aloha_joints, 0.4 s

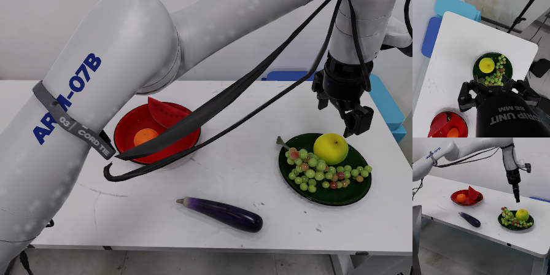R joints 38 107 160 -24 -55 -92 0, 656 -240 164, 22 -13 -97, -66 -75 -5, 83. Camera 134 -190 611, 58 31 -75, 46 -89 -2
[0.658, 1.867, 2.800, -0.420, -0.960, -1.598, -0.004, 0.99]

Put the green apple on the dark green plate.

[0.680, 1.855, 2.810, -0.434, -0.960, -1.602, 0.005, 1.00]
